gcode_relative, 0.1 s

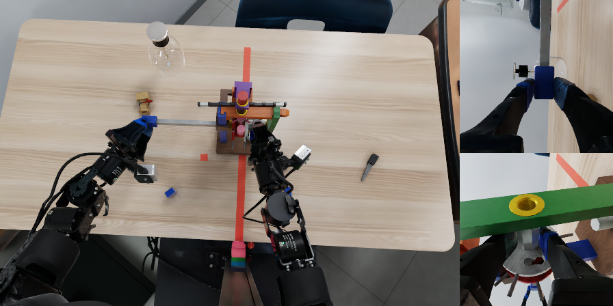R 350 -29 127, 94 26 -21, -22 2 -98, 22. L 340 214 127, 85 -50 -17, -20 0 -98, 20. Camera 143 19 762, 22 1 -98, 6 -100 0

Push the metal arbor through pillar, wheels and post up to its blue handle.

T1 G91 G1 X-0.2 Y-0.3 Z0.1 A0.0 B0.0 C0.0 S0.0
T2 G91 G1 X-0.8 Y-2.0 Z-0.7 A0.0 B0.2 C0.5 S0.0
